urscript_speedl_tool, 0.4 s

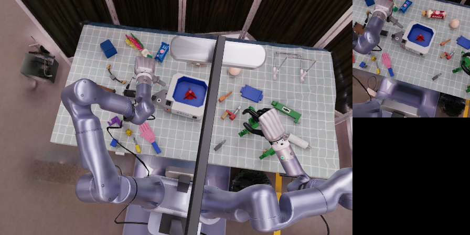R 254 868 253, -87 45 19, -26 -75 61, 40, tips -31 91 118, -48 122 138, -41 79 80, -55 82 68, -71 77 58. L -118 973 479, 16 99 2, 7 -3 100, 21, tips 9 101 119, 30 116 147, 33 77 94, 46 80 80, 63 78 73. Camera 1177, 0 96 28, 100 0 0

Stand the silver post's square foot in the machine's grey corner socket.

speedl(in_tool([0.046, 0.045, 0.093, -0.01, 0.23, -0.17]), a=5) # right
rq_move(156) # right
set_thumb([0.000, 0.000, 0.000]) # right
set_index([0.000, 0.000, 0.000]) # right
set_middle([0.000, 0.000, 0.000]) # right
set_ring([0.000, 0.000, 0.000]) # right
set_little([0.000, 0.000, 0.000]) # right
speedl(in_tool([-0.062, 0.016, -0.011, -0.04, -0.33, 0.12]), a=5) # left
rq_move(255) # left
set_thumb([0.000, 0.000, 0.000]) # left
set_index([0.000, 0.000, 0.000]) # left
set_middle([0.000, 0.000, 0.000]) # left
set_ring([0.000, 0.000, 0.000]) # left
set_little([0.000, 0.000, 0.000]) # left
